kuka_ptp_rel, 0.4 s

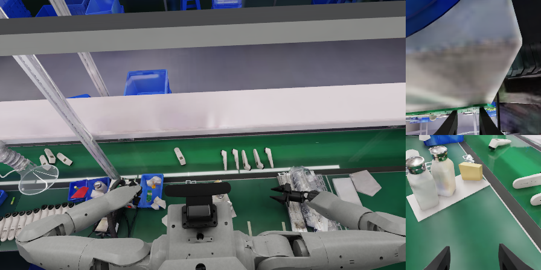R joints 23 -93 30 100 -57 37 38, 354 -393 163, 33 87 -37, 94 -35 1, 42. L joints 41 74 -82 -113 -64 38 90, 397 480 123, 11 67 -73, -96 26 9, 19. Camera -88 -16 1400, 57 -1 -82, -5 -100 -2

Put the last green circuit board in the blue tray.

R: GRIP(41.9)
L: PTP_REL {A1 -0.35, A2 -0.61, A3 -0.48, A4 -1.76, A5 -1.81, A6 0.46, A7 0.78}
L: GRIP(19.1)
